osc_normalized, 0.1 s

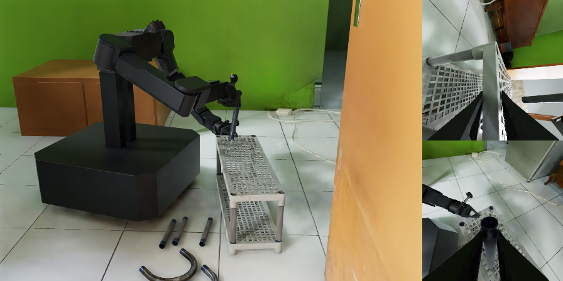R 405 159 449, 18 77 -61, 98 -17 8, 23. L 364 284 242, 86 -44 -25, 11 -31 94, 32. Camera 946 -1666 972, -32 88 -34, 94 34 0

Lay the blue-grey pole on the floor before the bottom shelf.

[-0.017, -0.078, -0.038, -0.067, 0.008, 0.017, 1.00, 0.000, 0.000, 0.000, 0.000, 0.000, 0.000, 0.46]
